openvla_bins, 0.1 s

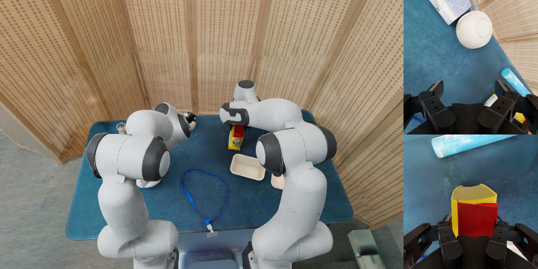R 193 -28 1308, 1 57 82, 99 12 -10, 54. L -69 -34 1287, 29 19 94, 60 -80 -3, 85. Camera 1198, -1 -57 -82

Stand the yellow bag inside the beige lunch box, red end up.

128 128 128 128 128 128 43 128 128 128 128 128 128 255
